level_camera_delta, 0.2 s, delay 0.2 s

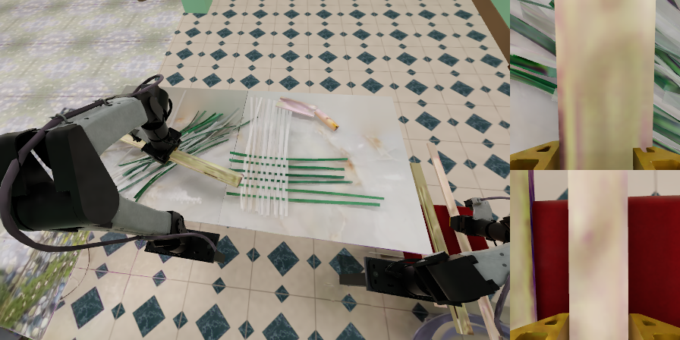R 725 836 197, 5 90 44, 99 -1 -11, 29. L -323 535 361, -25 96 12, 44 0 90, 32. Camera 619, -6 88 48, 100 7 0

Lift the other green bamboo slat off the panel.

R487521479502497503471 L500500500500500500468
